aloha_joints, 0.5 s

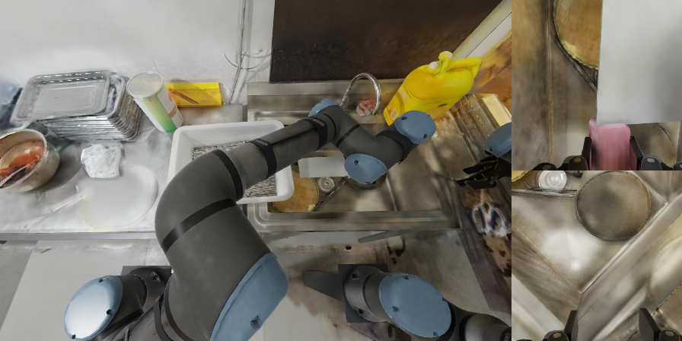R joints -125 -94 -117 -57 100 -80, 340 -699 131, 12 12 -99, 71 -71 0, 57. L joints -144 -137 -59 -68 93 214, 380 -365 87, 10 -3 -99, 99 3 10, 35. Camera 80 -8 757, 42 0 -91, -1 -100 -1
[-2.512, -2.396, -1.036, -1.194, 1.623, 3.738, 0.40, -2.174, -1.639, -2.047, -0.995, 1.738, -1.388, 0.65]

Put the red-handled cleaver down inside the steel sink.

[-2.559, -2.720, -0.907, -1.194, 1.726, 3.772, 0.00, -2.174, -1.639, -2.047, -0.995, 1.738, -1.388, 0.66]
